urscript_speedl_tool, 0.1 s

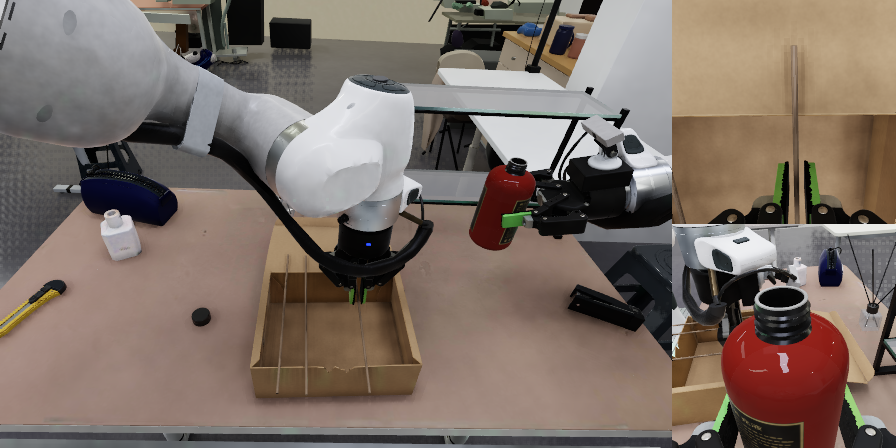R 278 334 476, -96 26 8, 8 0 100, 70. L 56 467 400, 0 100 1, 100 0 5, 14. Camera 554, 3 62 78, 100 -4 0

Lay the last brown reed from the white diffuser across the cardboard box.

speedl(in_tool([0.000, 0.000, 0.000, 0.00, 0.00, 0.00]), a=5) # right
rq_move(169) # right
speedl(in_tool([-0.001, -0.001, -0.004, 0.00, 0.00, 0.00]), a=5) # left
rq_move(198) # left
